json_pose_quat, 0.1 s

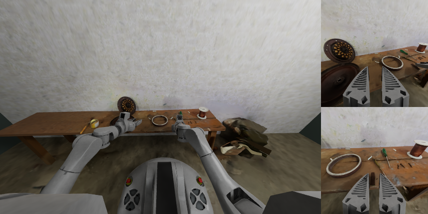R 490 -119 40, 81 -5 -59, -6 -100 1, 38. L 464 212 124, 88 -26 -41, -29 -96 -1, 49. Base. Camera -125 22 594, 86 0 -50, 0 -100 -1
{"right": {"position": [0.490, -0.119, 0.040], "rotation": [0.019, 0.890, -0.022, 0.455], "gripper": 0.038}, "left": {"position": [0.464, 0.212, 0.124], "rotation": [0.077, 0.829, -0.124, 0.539], "gripper": 0.049}, "base": [0.000, 0.000, 0.000]}

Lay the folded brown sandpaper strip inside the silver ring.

{"right": {"position": [0.489, -0.118, 0.036], "rotation": [0.018, 0.891, -0.021, 0.453], "gripper": 0.039}, "left": {"rotation": [0.077, 0.830, -0.124, 0.539], "gripper": 0.050}}
